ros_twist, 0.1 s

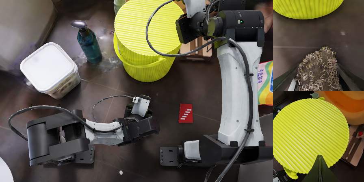R 368 -156 353, 59 38 -72, 53 -85 -1, 0. L 199 -52 18, 73 -18 -65, -25 -97 -1, 59. Camera -13 -40 835, 33 1 -94, 2 -100 0

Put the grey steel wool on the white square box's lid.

right_twist: {linear: {x: 0.000, y: 0.000, z: 0.000}, angular: {x: 0.00, y: 0.00, z: 0.00}}
right_gripper: {position: 0.000}
left_twist: {linear: {x: 0.000, y: 0.000, z: 0.000}, angular: {x: 0.04, y: -0.01, z: -0.02}}
left_gripper: {position: 0.048}
